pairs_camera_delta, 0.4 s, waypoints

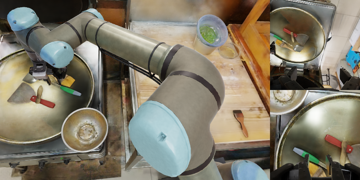R -345 -36 744, -12 53 84, -98 8 -19, 37. L -567 -27 325, -22 -1 97, -96 15 -22, 87. Camera 830, 12 -48 -87

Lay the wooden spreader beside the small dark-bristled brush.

R: position x=-112 y=+10 z=+48 rotation rx=-0.5 ry=-0.3 rz=-0.5 grip=-1 | L: grip=+1
